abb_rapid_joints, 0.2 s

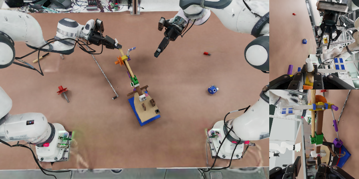R joints 10 30 14 -97 52 86 -50, 405 -107 266, -72 59 -35, 36 -11 -93, 34. L joints 8 28 -29 -114 -73 108 58, 468 106 252, -31 -93 -18, -23 -12 97, 15. Camera -85 18 1042, 34 0 -94, -1 -100 -1
T_ROB_R: MoveAbsJ [9.9,30.0,14.1,-97.0,51.6,85.6,-50.2], vmax, fine, tool0;
T_ROB_R: g_MoveTo 34.1;
T_ROB_L: MoveAbsJ [7.8,28.0,-29.1,-114.0,-73.4,107.6,58.2], vmax, fine, tool0;
T_ROB_L: g_MoveTo 14.5;

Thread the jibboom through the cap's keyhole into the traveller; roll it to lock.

T_ROB_R: g_MoveTo 33.6;
T_ROB_L: MoveAbsJ [7.6,27.7,-29.2,-114.3,-73.4,107.9,58.1], vmax, fine, tool0;
T_ROB_L: g_MoveTo 0.1;
